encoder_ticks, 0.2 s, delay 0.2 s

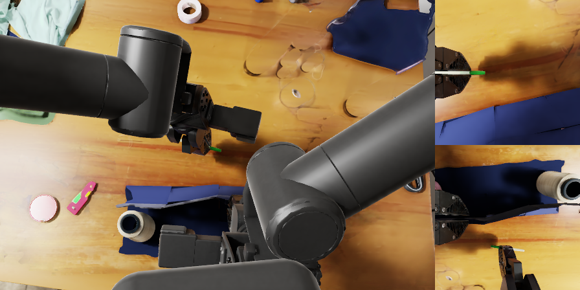R joints -111 -25 107 -147 -143 49 -71, 227 -42 149, 37 11 -92, 93 -8 36, 9. L joints 71 159 59 -114 66 49 -23, 357 15 48, -5 -17 -98, -97 25 1, 6. Camera 149 0 845, 25 -2 -97, 0 -100 2
788,1759,3270,380,423,2607,1241,9,2860,3855,2723,754,2799,2609,1782,6

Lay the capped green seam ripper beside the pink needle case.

769,1762,3280,376,429,2595,1256,0,2818,3756,2690,694,2763,2598,1755,0
